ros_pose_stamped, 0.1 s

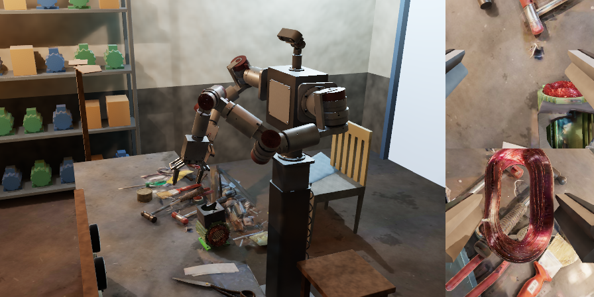R 433 0 175, 55 56 -62, 83 -48 29, 60. L 558 283 214, 17 -26 -95, -98 0 -17, 79. Camera 943 1736 899, -32 -88 -34, -94 35 0
right_pose: {position: {x: 0.4329, y: 0.0000, z: 0.1747}, orientation: {x: -0.748, y: -0.502, z: -0.426, w: 0.090}}
right_gripper: {position: 0.0601}
left_pose: {position: {x: 0.5578, y: 0.2834, z: 0.2143}, orientation: {x: 0.691, y: -0.706, z: 0.153, w: 0.031}}
left_gripper: {position: 0.0789}

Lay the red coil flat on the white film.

right_pose: {position: {x: 0.4328, y: 0.0000, z: 0.1746}, orientation: {x: -0.748, y: -0.501, z: -0.425, w: 0.090}}
right_gripper: {position: 0.0490}
left_pose: {position: {x: 0.5492, y: 0.2442, z: 0.2143}, orientation: {x: 0.658, y: -0.734, z: 0.166, w: 0.035}}
left_gripper: {position: 0.0801}
